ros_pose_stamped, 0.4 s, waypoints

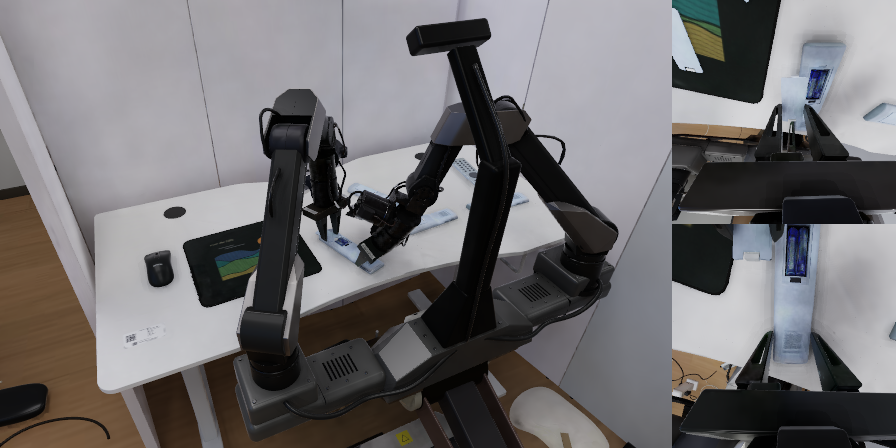R 240 40 19, 47 19 -86, 36 -93 -1, 49. L 311 105 60, -11 -5 -99, 35 -94 1, 27. Camera -472 418 694, 75 -31 -59, -39 -92 0
right_pose: {position: {x: 0.2398, y: 0.0402, z: 0.0186}, orientation: {x: -0.949, y: -0.176, z: -0.257, w: 0.052}}
right_gripper: {position: 0.0490}
left_pose: {position: {x: 0.3112, y: 0.1048, z: 0.0598}, orientation: {x: 0.982, y: 0.177, z: -0.057, w: 0.016}}
left_gripper: {position: 0.0269}

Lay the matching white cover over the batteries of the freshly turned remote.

right_gripper: {position: 0.0364}
left_pose: {position: {x: 0.3204, y: 0.0732, z: 0.0432}, orientation: {x: 0.983, y: 0.172, z: -0.057, w: 0.016}}
left_gripper: {position: 0.0214}
